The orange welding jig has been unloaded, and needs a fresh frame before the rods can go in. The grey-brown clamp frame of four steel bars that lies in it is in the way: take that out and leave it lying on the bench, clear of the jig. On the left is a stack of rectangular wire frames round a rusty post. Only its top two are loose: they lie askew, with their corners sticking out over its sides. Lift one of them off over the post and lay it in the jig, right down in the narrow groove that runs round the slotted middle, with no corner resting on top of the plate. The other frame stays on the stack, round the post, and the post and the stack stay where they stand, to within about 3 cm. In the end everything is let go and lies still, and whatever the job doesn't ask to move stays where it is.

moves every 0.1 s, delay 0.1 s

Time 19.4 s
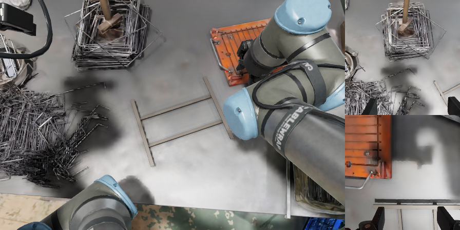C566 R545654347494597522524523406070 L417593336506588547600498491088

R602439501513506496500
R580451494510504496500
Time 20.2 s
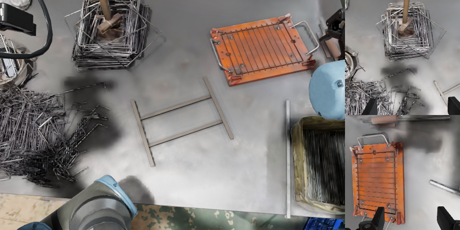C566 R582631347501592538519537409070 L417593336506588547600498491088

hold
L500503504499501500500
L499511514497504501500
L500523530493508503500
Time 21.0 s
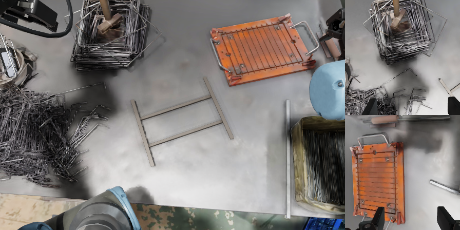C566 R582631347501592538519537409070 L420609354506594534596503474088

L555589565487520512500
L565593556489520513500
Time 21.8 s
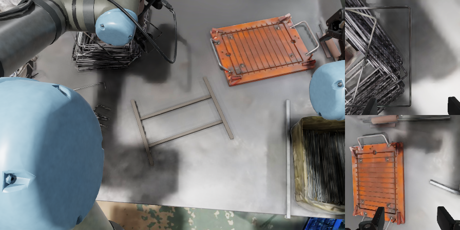C566 R582631347501592538519537409070 L459663383490599513575516436088

hold
hold
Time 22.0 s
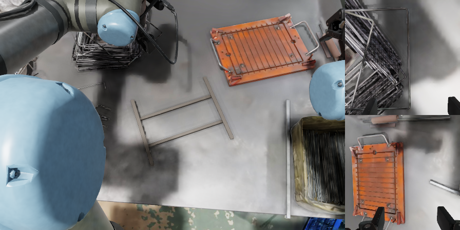C566 R582631347501592538519537409070 L459664383490599513575516435088

hold
hold
L502504504500500500467
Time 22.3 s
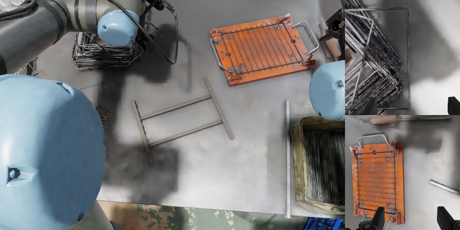C566 R582631347501592538519537409070 L459664383490599513575516435088

L504508508500500501467
L506512511500500501467
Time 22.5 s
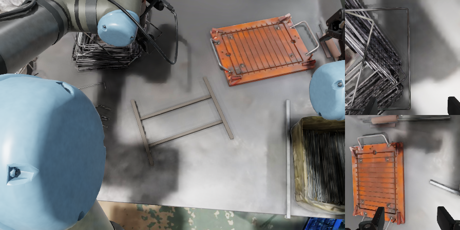C566 R582631347501592538519537409070 L459664384490599513575516435080

L507512510500500500482
L507512510
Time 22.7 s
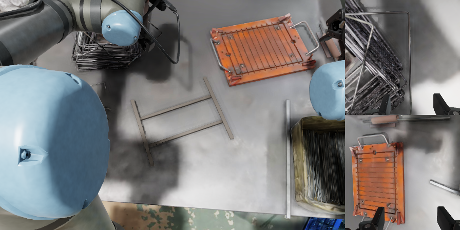C566 R582631347501592538519537409070 L460666386489599513574517435056

L506511509
L506511509500500501466
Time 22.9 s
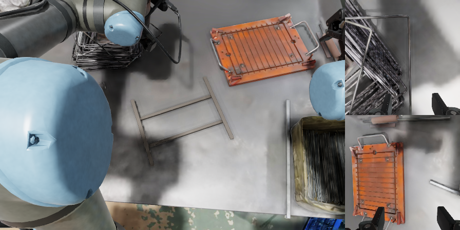C566 R582631347501592538519537409070 L461668387490599513575516435054

L506511509501499501466
L506511509501500501467
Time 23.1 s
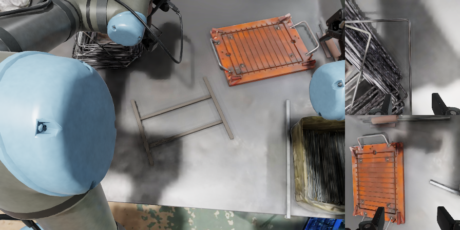C566 R582631347501592538519537409070 L462670389489599513575517436047

L505510509500500500481
L505509508
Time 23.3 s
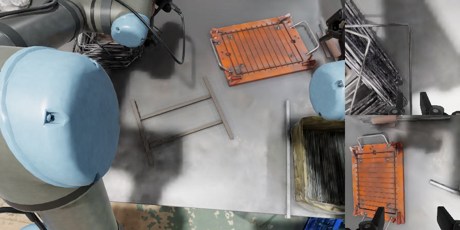C566 R582631347501592538519537409070 L463672390489598514575518436023

L505509507
L504508505
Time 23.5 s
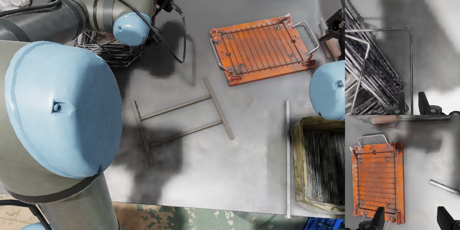C566 R582631347501592538519537409070 L464674392489598514575517436020

L504507506
L503504504
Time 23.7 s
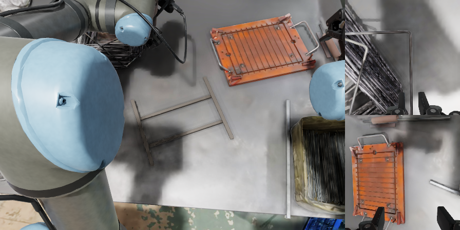C566 R582631347501592538519537409070 L465675393489598513575517436020

L502505503
L501506502
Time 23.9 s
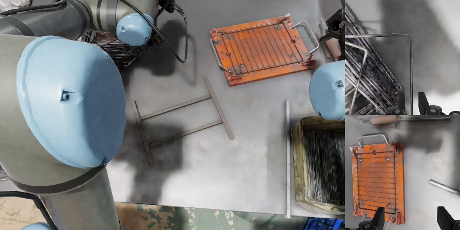C566 R582631347501592538519537409070 L465676393489598513575517436020

L501507503
L502506502
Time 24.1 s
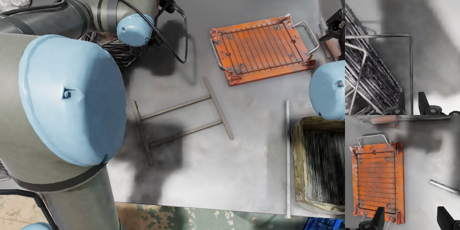C566 R582631347501592538519537409070 L465677394489598514575517436020

L502505502
L502505502
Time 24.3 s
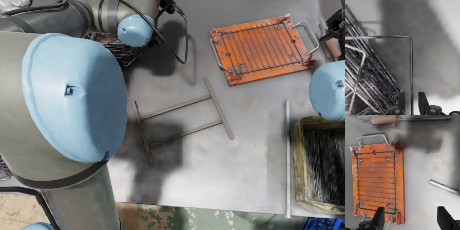C566 R582631347501592538519537409070 L465677394489598513575517436020

L501505502
L501504502
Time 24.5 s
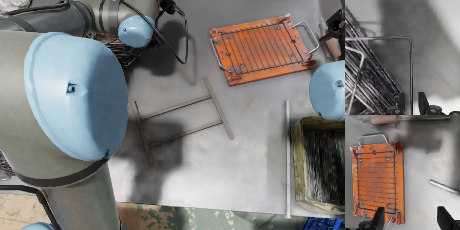C566 R582631347501592538519537409070 L466678394489598513575517436020

L501503502500500500480
L501502501500500500480
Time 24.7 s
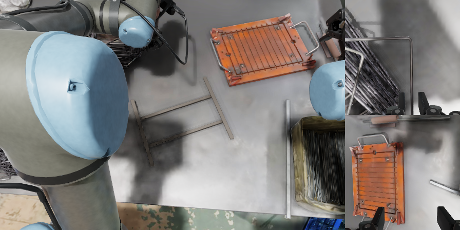C566 R582631347501592538519537409070 L466679395489598514575517436020

L501501501500500500481
L501501500500500500495
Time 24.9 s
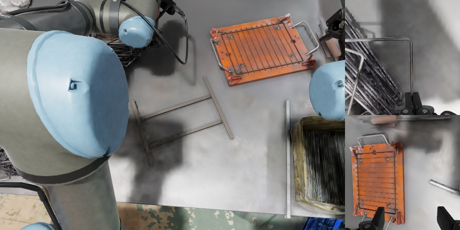C566 R582631347501592538519537409070 L466679395489598514575517436005

hold
hold
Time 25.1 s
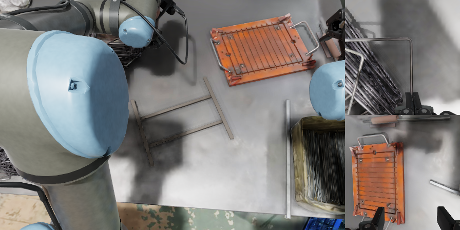C566 R582631347501592538519537409070 L466679395489598514575517436004

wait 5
L500495500
L500489500
L500489500
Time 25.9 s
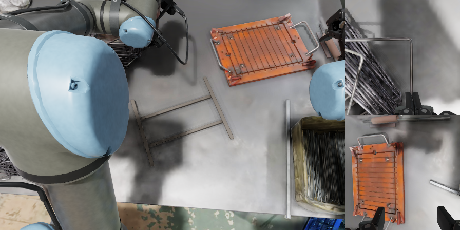C566 R582631347501592538519537409070 L466679395489598513575517436004

L500493501
L500497501
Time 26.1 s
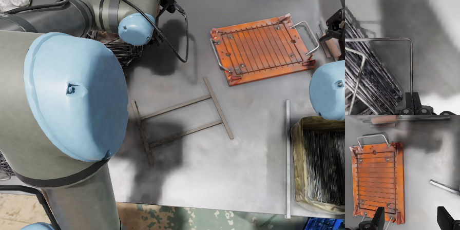C566 R582631347501592538519537409070 L466677395489599513575517436004

L500497501
L500497501
L500497501
L500497501
hold
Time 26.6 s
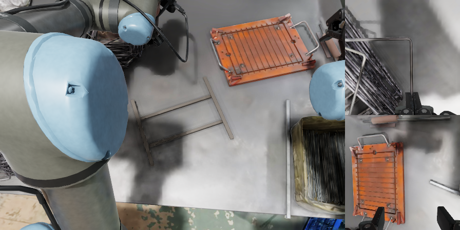C566 R582631347501592538519537409070 L466677395489598513575517436004

hold
hold
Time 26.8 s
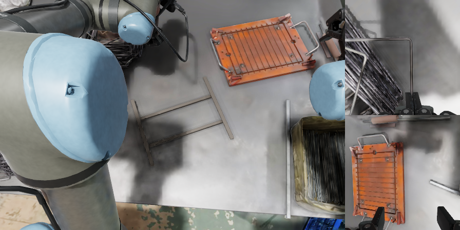C566 R582631347501592538519537409070 L466676395489598513575517436004

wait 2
L500490503
L500464509
L500429514
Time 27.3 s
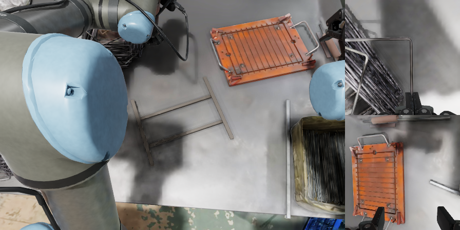C566 R582631347501592538519537409070 L466674395489598513575517436004

L500402512
L499393505
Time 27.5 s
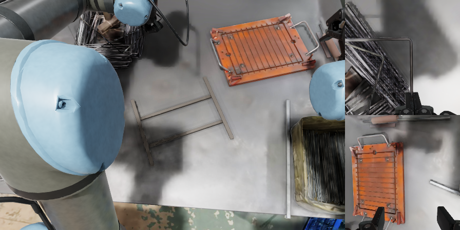C566 R582631347501592538519537409070 L466660398489598513575517436004

L498403497
L498433495
